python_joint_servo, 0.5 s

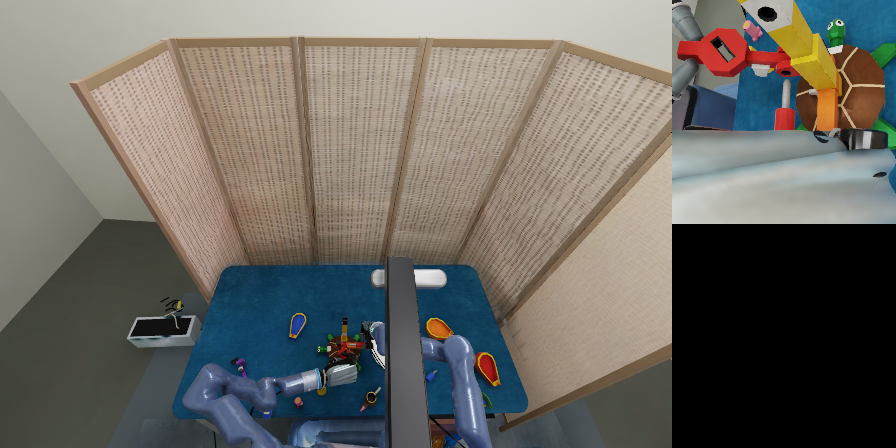R joints 85 -84 32 -80 64 59 -91, 414 -10 138, -49 48 -72, 85 11 -51, 15, tips -32 87 128, -30 126 130, -28 83 92, -42 84 79, -72 97 93. L joints -44 -80 -8 -102 -62 -45 -105, 330 63 184, 72 -3 -69, -6 -100 -2, 13, tips 15 86 121, 13 123 123, 15 85 84, 29 85 71, 58 99 87. Camera -56 73 1302, 70 4 -72, 5 -100 0
right.servo_j([1.490, -1.460, 0.550, -1.390, 1.125, 1.024, -1.587])
right.gripper.move(0.015)
right.move_thumb(-0.032, 0.087, 0.128)
right.move_index(-0.030, 0.126, 0.130)
right.move_middle(-0.028, 0.083, 0.092)
right.move_ring(-0.042, 0.084, 0.079)
right.move_little(-0.072, 0.097, 0.093)
left.servo_j([-0.774, -1.394, -0.148, -1.785, -1.087, -0.792, -1.837])
left.gripper.move(0.013)
left.move_thumb(0.015, 0.086, 0.121)
left.move_index(0.013, 0.123, 0.123)
left.move_middle(0.015, 0.085, 0.084)
left.move_ring(0.029, 0.085, 0.071)
left.move_little(0.058, 0.099, 0.087)

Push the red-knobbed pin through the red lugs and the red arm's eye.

right.servo_j([1.518, -1.483, 0.555, -1.361, 1.138, 1.038, -1.587])
right.gripper.move(0.000)
right.move_index(-0.030, 0.126, 0.129)
left.gripper.move(0.000)
left.move_thumb(0.016, 0.085, 0.121)
left.move_index(0.013, 0.122, 0.123)
